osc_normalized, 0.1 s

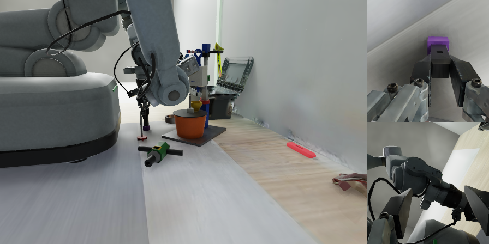R 216 -89 299, 8 99 9, 47 4 -88, 58. L 157 132 56, 1 0 -100, 50 86 0, 18. Camera 107 -903 331, 21 94 -27, 98 -22 0

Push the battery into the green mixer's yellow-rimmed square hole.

[0.000, 0.000, 0.000, 0.000, 0.000, 0.000, -0.14, 0.003, 0.005, 0.095, -0.004, -0.002, 0.002, 1.00]
